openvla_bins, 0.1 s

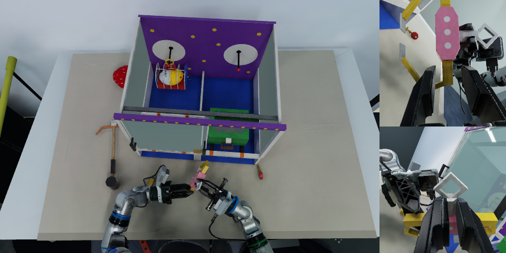R 28 184 884, -85 -53 -4, 53 -83 -16, 13. L 1 213 917, 100 -8 2, 4 23 -97, 31. Camera 1044, -1 -39 -92

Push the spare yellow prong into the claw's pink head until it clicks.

128 128 128 128 128 127 0 115 129 127 130 127 128 99
